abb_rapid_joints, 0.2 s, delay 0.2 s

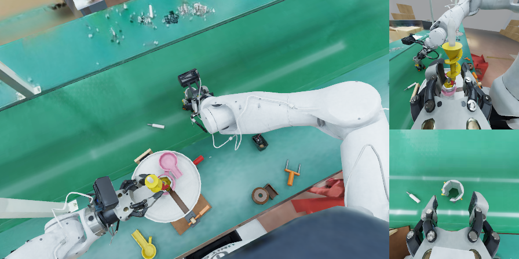R joints 5 -58 -32 -85 34 42 -1, 588 -173 106, 71 2 -71, 4 -100 0, 77. L joints -24 -38 63 -112 29 -20 55, 313 69 289, 8 -100 1, -99 -8 11, 36. Camera 216 4 910, 29 -14 -95, -44 -90 0
T_ROB_R: MoveAbsJ [5.5,-57.6,-32.0,-85.2,34.3,42.0,-1.2], vmax, fine, tool0;
T_ROB_R: g_MoveTo 76.9;
T_ROB_L: MoveAbsJ [-24.5,-37.8,63.3,-111.7,29.2,-20.2,54.8], vmax, fine, tool0;
T_ROB_L: g_MoveTo 36.3;

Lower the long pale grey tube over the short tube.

T_ROB_R: g_MoveTo 76.3;
T_ROB_L: MoveAbsJ [-21.4,-40.9,58.3,-106.8,33.4,-21.1,56.8], vmax, fine, tool0;
T_ROB_L: g_MoveTo 0.0;
